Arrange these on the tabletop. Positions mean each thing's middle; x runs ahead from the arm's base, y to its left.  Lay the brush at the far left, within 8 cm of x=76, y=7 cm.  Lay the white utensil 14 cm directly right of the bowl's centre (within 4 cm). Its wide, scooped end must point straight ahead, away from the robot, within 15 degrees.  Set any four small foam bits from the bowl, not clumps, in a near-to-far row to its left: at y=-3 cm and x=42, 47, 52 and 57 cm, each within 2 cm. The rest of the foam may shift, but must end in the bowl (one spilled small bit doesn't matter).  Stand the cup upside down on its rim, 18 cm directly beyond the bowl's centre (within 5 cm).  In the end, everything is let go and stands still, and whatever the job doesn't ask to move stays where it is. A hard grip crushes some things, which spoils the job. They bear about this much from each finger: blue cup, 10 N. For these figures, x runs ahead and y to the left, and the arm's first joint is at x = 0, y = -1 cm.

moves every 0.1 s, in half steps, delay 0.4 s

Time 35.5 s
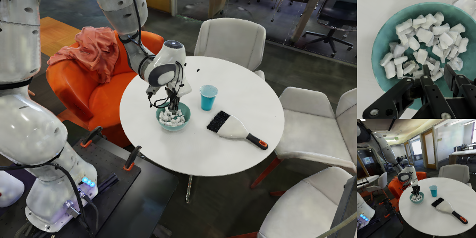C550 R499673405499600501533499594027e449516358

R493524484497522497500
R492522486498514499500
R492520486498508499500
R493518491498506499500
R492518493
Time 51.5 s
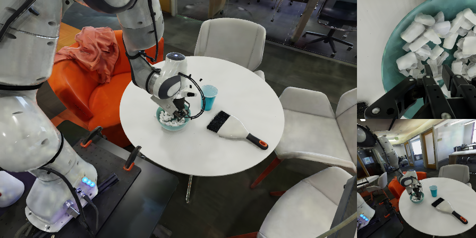C550 R502683402501600500429501571021e461523356

R503524503500490500500
R500524504502494501500
R499526504
R496526499
R493526495
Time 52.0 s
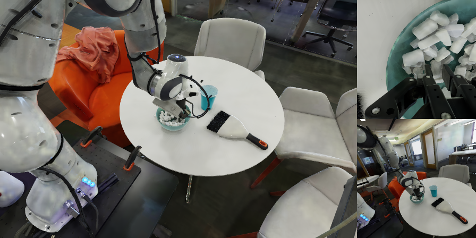C550 R503684402500600499420501560021e463524356

R495520496
R497516497
R497516497
R497516497
R497516497
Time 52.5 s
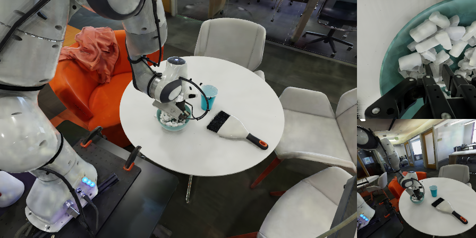C550 R502686401500600500420500560021e464526356

R497516497
R497514497
R497514497
R497514497
R497514497
R497514497
R497514497
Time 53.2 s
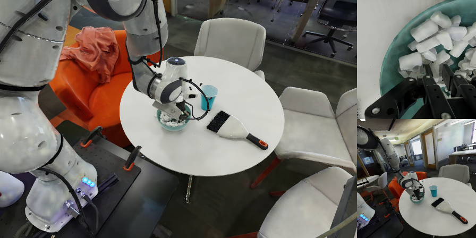C550 R502687401500600501419500558021e464526356

R497514497
R497514497
R497512497
R497512497499502502479
R497512497499502502479
R498514495497502501483
R498514493497502501490
R498514493497502501490
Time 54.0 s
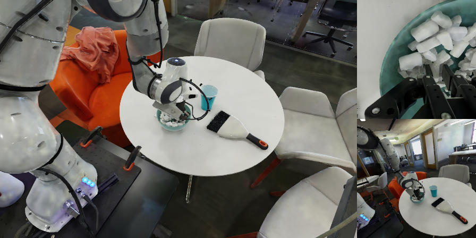C550 R502687402500600501418500558018e465526356

R498514493497502501490
R498514493
R498514493
R498514493
R498514493
R498514493
R498514493
R498514493
R498514493
R498514493
R498514493
R498514493
R498514493
R498514493
R498514493
R498514493
R498514493
R498514493
R492494486
R488474482
R486454480497504501490
R486436480497506501490
R487404484497520501490
R487378489497534501490
R472370494497546501490
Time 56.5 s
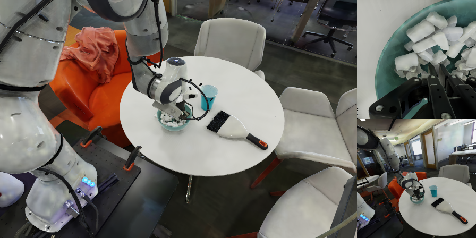C550 R501686401500600501418500558010e464524355

R456374498497552501490
R422402502497554503490
R398428503497554503490
R406450500497544503490
R403464496497544503490
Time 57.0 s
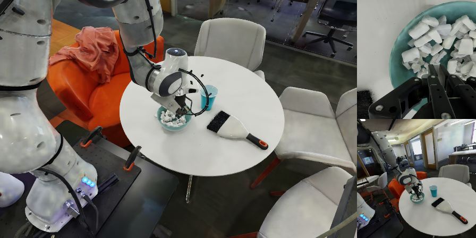C550 R502673401501600501430500571010e458517350

R405472497499546504490
R415474497499542502490
R414486501500544500490
R411500502500548500490
R432498499500538500490
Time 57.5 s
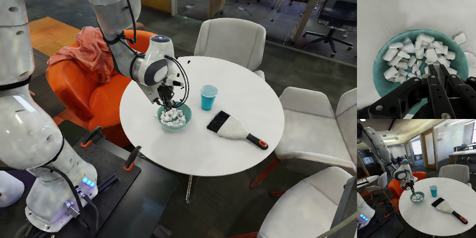C550 R486667404500600500451500587010e447510349

R451524498502526501490
R471548497503516499490
R483558495501512498490
R486568497500508500490
R490564503500508500490
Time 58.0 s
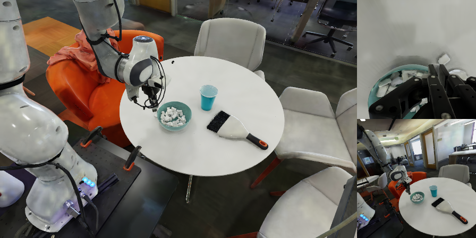C550 R472669405500600500471500596010e442510353

R497556507500508500490
R499542513500506500490
R501534515500506500490
R500526517500506500490
R500520517500506500490
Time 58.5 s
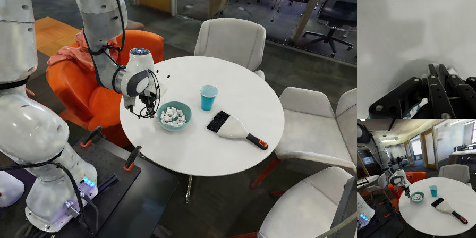C550 R470680402500600500473500596010e445515359

R497516514500506500490
R496514511500506500490
R496514509502508501490
R496510509502508501490
R496504509500508500490
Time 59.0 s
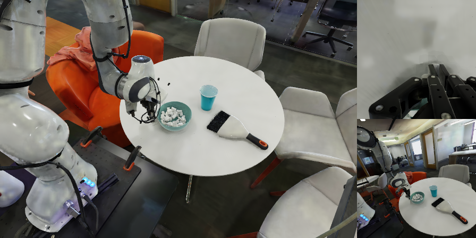C550 R470686402500600499472501596010e447521364

R495500507500506500490
R495500507500506500490
R495500507500506500490
R495500507500506500514
R495500507500506500512
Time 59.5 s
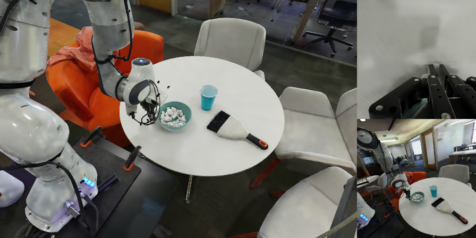C550 R470688402500600500473500596010e448522366

R495500507500506500512
R497500507
R500498506
R502496505
R502496501
R503496499
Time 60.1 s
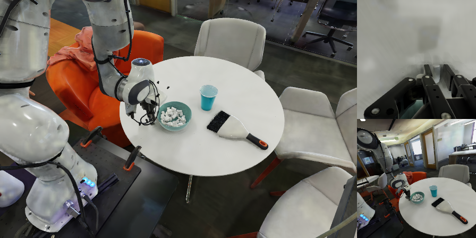C550 R469689403500600500475500597023e447523366

R501498496
R501498496
R501498496
R501498496
R501498496
R501498496
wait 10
R495470492
R489442483
R489410485500484500500
R492386488500470500500
R504384491500456500500
R516388491500448500500
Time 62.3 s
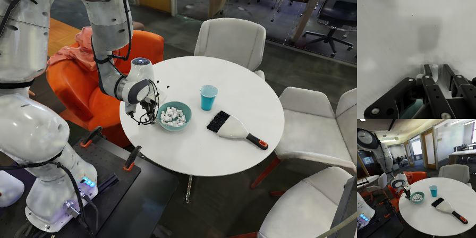C550 R469687403500600500476500597023e446520364

R546414488501446498500
R570438486501446498500
R561464487500458500500
R569484488500460500540
R575494495500458500540
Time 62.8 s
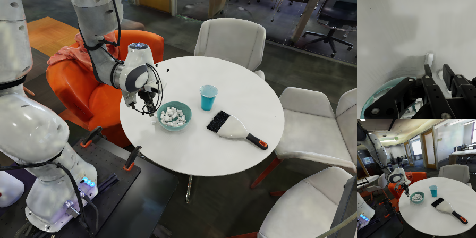C550 R471670402500600500455500589023e443510353

R573498500500460500540
R582502498500458500530
R589506498500454500521
R579510501500460500511
R584514500499458502500
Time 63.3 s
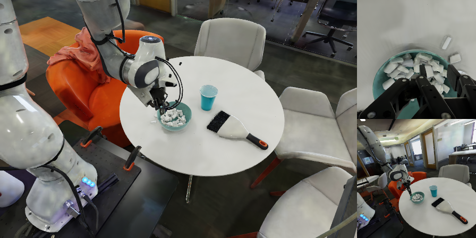C550 R484664398500600500434500575046e446506344

R586516499499456502500
R578516503500460500500
R585516503500458500500
R589516503500454500500
R580516505500460500500
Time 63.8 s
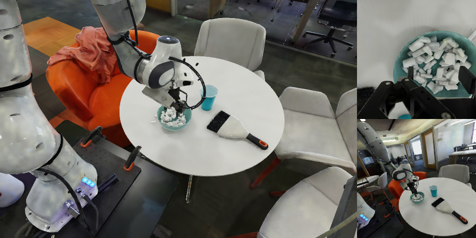C550 R498663394500600500418500558067e452508341

R587516502502458501500
R592516501502456501500
R582516504500460500500
R589516503500460500500
R594518502500456500500
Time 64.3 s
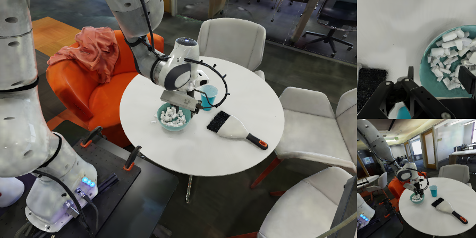C550 R513663391501600500407501537067e459511338

R583518507502460501500
R591518503502458501500
R595518503502456501500
R587518504502460501500
R591518503502460501500
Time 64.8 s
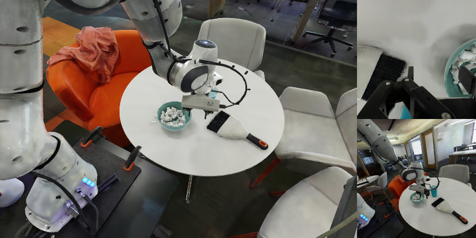C550 R527663387500600500401500514067e466514335

R595520503502456501500
R588518506500460500500
R593520504502460501500
R597520504502456501500
R590520505502462501500
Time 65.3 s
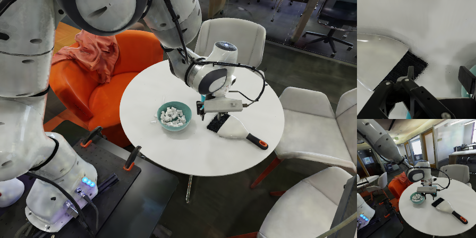C550 R542663384500600500401500489067e472519332

R595520503503460499500
R601520501503458499500
R590520505503462499500
R597522504503460499500
R602522503503458499500
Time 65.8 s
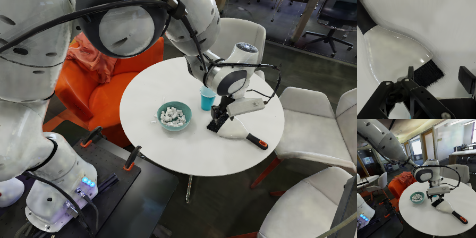C550 R556663380499600499406499467067e479525329

R599522504502462501500
R602528503502462501500
R599534504503462499500
R592538506504464500500
R574536509504472500500
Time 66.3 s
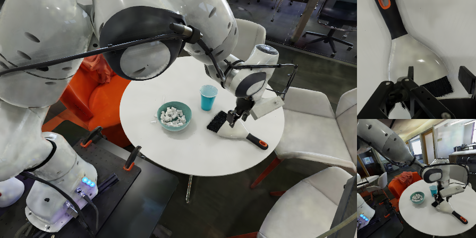C550 R571662377499600499416499445067e485533327

R558544510504480500500
R545548511503484499500
R537548510503488499500
R531546510503490499500
R529542509503490499500
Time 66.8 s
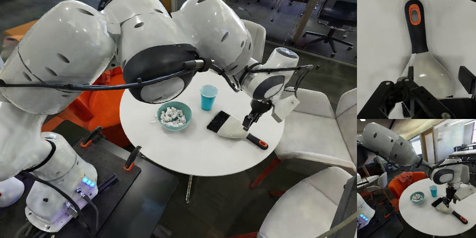C550 R583665375499600499428499430067e490543327

R526538510501492498500
R524536509501492496500
R524536509501492496500
R522532509503492497500
R522528511503494497500
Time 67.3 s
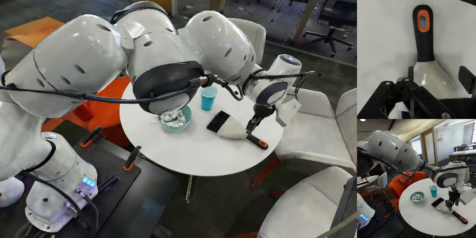C550 R586670375498600499432498427067e493549327

R519524512
R517520511
R517518511
R515518510
R513518510
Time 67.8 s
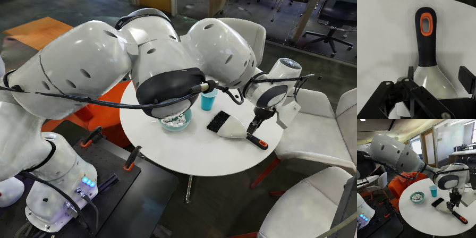C550 R587672375498600499433498426067e494552327

R510514506
R507508505
R506502502
R504498501
R502496501
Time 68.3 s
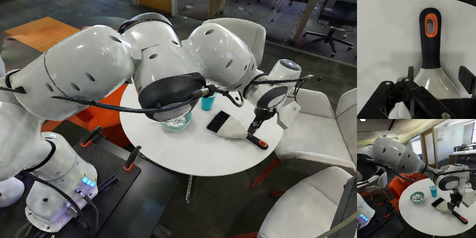C550 R588674376499600500434499425067e494554327

hold
hold
hold
hold
hold
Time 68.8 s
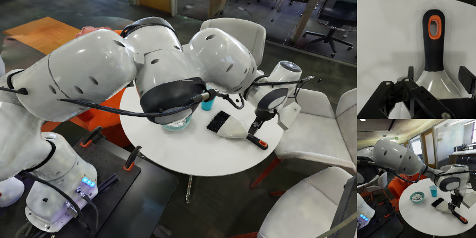C550 R589675376500600501434500425067e495556327

R496498499
R496500499
R497522501497496501500
R499542502497492501500
R499542502500492500500
R503548503500492500500
R506546502500492500500
R510536502
R512532502
R514530503
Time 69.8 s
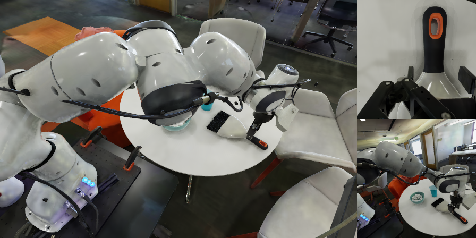C550 R588680376499600501437500422067e495558327

R513526505
R511526504
R509524504
R509524504
R507522503
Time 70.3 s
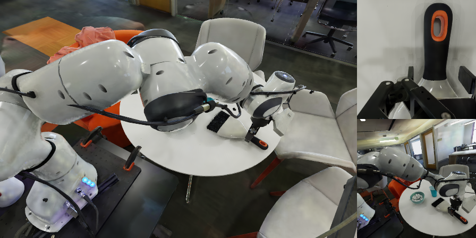C550 R588685376498600501439500421067e496562328

R507516503
R506512502
R506508500
R506504500
R506504500497500497460
